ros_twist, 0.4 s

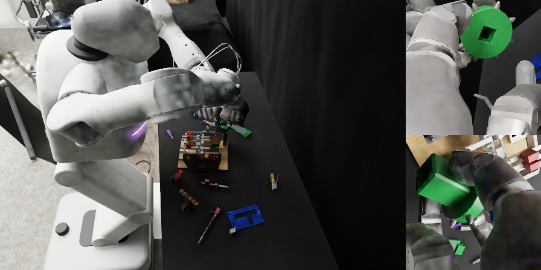R 426 -57 254, -28 -28 -92, -88 -30 36, 19, tips -43 -81 195, -42 -108 196, -24 -78 97, -5 -82 91, 16 -87 80. L 403 -10 250, -13 -99 10, 8 -11 -99, 56, tips -51 63 200, -50 129 200, -25 77 99, -5 79 94, 14 83 85. Camera 259 -829 1058, 8 68 -73, 99 -12 0

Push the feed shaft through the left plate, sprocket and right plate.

right_twist: {linear: {x: 0.000, y: 0.000, z: 0.000}, angular: {x: 0.00, y: 0.00, z: 0.00}}
right_gripper: {position: 0.000}
right_thumb: {thumb_x: 0.000, thumb_y: 0.000, thumb_z: 0.000}
right_index: {index_x: 0.000, index_y: 0.000, index_z: 0.000}
right_middle: {middle_x: 0.000, middle_y: 0.000, middle_z: 0.000}
right_ring: {ring_x: 0.000, ring_y: 0.000, ring_z: 0.000}
right_little: {little_x: 0.000, little_y: 0.000, little_z: 0.000}
left_twist: {linear: {x: -0.007, y: 0.013, z: 0.000}, angular: {x: 0.00, y: 0.00, z: 0.00}}
left_gripper: {position: 0.059}
left_thumb: {thumb_x: 0.000, thumb_y: 0.000, thumb_z: 0.000}
left_index: {index_x: 0.000, index_y: 0.000, index_z: 0.000}
left_middle: {middle_x: 0.000, middle_y: 0.000, middle_z: 0.000}
left_ring: {ring_x: 0.000, ring_y: 0.000, ring_z: 0.000}
left_little: {little_x: 0.000, little_y: 0.000, little_z: 0.000}
